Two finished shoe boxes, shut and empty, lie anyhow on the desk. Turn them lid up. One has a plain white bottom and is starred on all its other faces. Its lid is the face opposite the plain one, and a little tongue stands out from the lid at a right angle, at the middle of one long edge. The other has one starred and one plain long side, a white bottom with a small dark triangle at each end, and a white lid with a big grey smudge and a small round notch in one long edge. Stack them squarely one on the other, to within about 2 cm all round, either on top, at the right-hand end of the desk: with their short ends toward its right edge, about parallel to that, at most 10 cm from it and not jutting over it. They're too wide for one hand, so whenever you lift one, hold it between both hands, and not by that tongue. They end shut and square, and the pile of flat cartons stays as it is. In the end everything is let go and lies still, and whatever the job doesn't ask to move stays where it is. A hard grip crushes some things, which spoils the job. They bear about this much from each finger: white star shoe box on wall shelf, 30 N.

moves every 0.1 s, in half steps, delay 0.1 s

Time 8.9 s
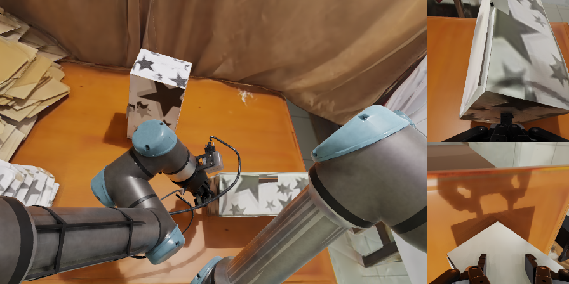C552 R619689355446578469510469405053 L547691348556582506511500401000

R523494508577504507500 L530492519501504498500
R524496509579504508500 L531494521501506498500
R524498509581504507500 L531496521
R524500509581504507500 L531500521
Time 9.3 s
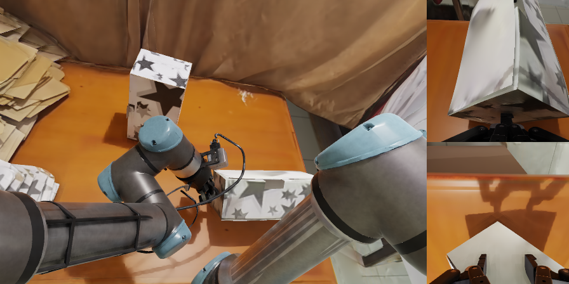C552 R622689356443582495509500400053 L550691350556582505509500400000

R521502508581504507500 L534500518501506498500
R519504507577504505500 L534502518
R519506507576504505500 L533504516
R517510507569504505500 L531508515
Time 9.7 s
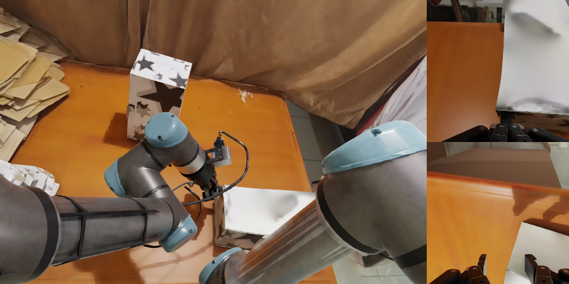C552 R625689357441578523507533406053 L552692352556582504507500400000

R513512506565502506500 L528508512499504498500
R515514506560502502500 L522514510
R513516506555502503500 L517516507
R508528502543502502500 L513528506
